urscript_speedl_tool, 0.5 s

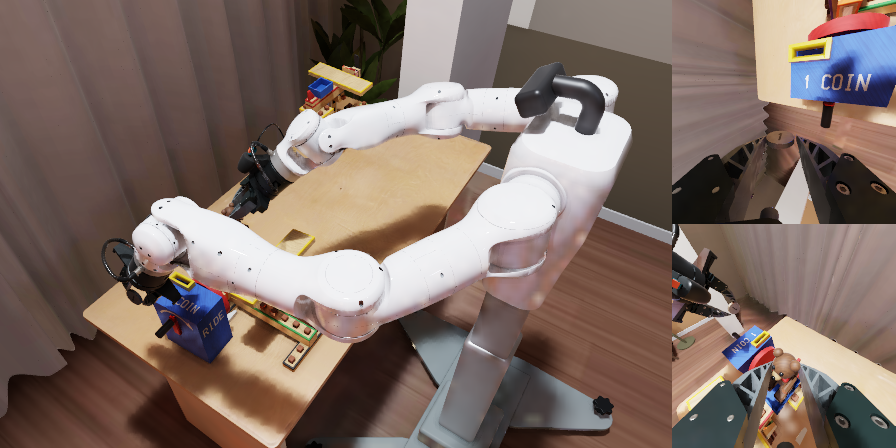R -226 753 784, -74 66 -14, -13 7 99, 28. L -396 799 597, -50 85 14, 74 51 -44, 35. Camera 1036, 0 71 70, 100 0 0

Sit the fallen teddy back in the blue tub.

speedl(in_tool([-0.028, -0.011, 0.034, -0.01, -0.02, -0.01]), a=5) # right
rq_move(255) # right
speedl(in_tool([0.000, 0.000, 0.000, 0.00, 0.00, 0.00]), a=5) # left
rq_move(255) # left
